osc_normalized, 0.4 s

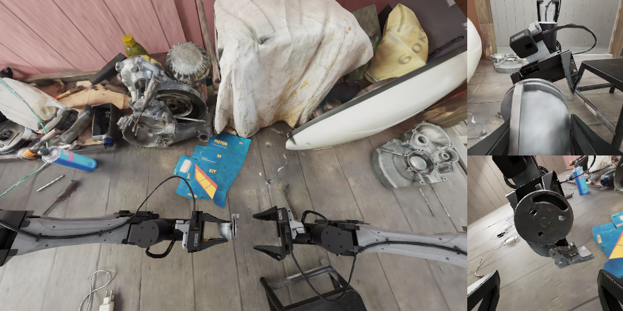R 4 -67 203, 0 100 -8, 91 -3 -42, 86. L 4 33 231, 1 -100 0, -100 -1 2, 45. Camera 59 -1 713, 34 3 -94, 3 -100 -2

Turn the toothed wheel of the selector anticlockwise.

[-0.003, 0.000, -0.002, 0.004, 0.001, 0.000, -0.76, 0.005, -0.001, -0.005, 0.000, 0.000, 0.000, 1.00]
